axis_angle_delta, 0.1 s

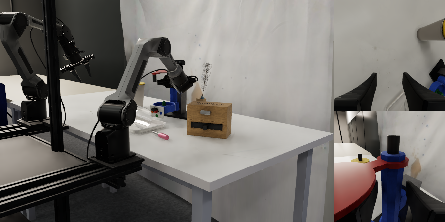R 522 29 174, 56 83 -4, 83 -56 5, 46. L 250 348 180, 45 -1 -89, 80 -43 41, 44. Camera -523 -1103 349, 65 73 -20, 75 -66 0

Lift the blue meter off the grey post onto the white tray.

right position: 0.4 0.6 0.0; rotation: 0.53 0.65 -0.54 0.7; gripper: 4.6
left position: 0.0 0.0 0.0; rotation: 0.04 0.99 -0.10 0.1; gripper: 4.5
